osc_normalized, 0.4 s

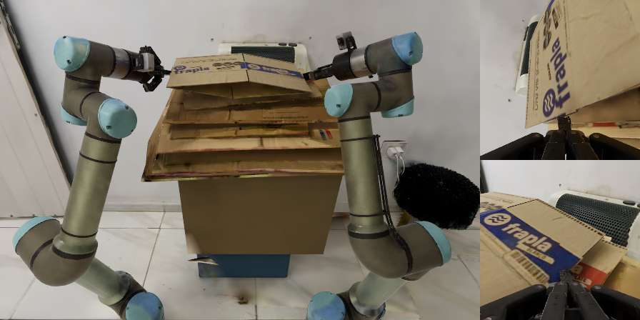R 382 -228 889, 67 60 -44, 67 -74 0, 0. L 363 214 904, 77 -49 -40, -47 -3 -88, 0. Camera -564 1 1213, 83 -1 -56, -1 -100 1

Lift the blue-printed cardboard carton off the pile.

[0.000, 0.000, 0.000, 0.000, 0.000, 0.000, 1.00, 0.002, -0.021, 0.068, -0.005, -0.042, -0.014, 1.00]
